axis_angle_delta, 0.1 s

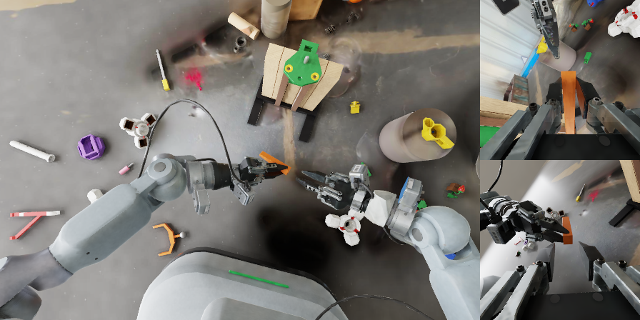R 323 -49 262, 17 90 -40, 69 -40 -61, 32. L 329 1 240, 30 -89 -34, -63 8 -77, 17. Camera 289 69 967, 5 7 -100, 23 -97 -5

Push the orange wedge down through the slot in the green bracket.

right position: 0.2 0.5 -0.5; rotation: -0.34 -0.32 -0.88 0.1; gripper: 3.2
left position: 0.0 0.0 0.0; rotation: -0.82 0.21 0.53 0.3; gripper: 0.0
